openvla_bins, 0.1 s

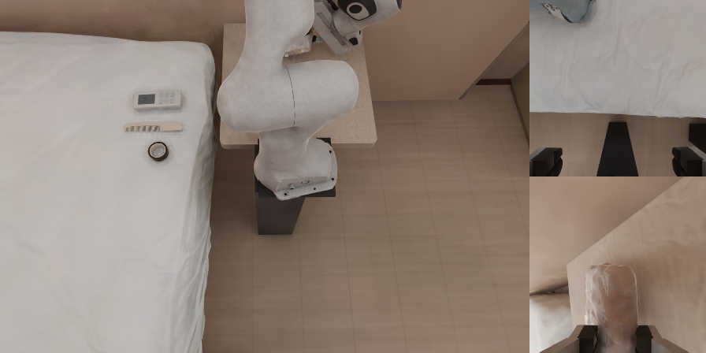R 145 -446 1097, -72 8 69, 66 42 63, 24. L -268 484 429, 2 36 93, -4 -93 36, 78. Camera 936, 0 -36 -93

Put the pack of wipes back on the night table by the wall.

127 128 128 128 130 128 53 128 128 128 128 128 128 255
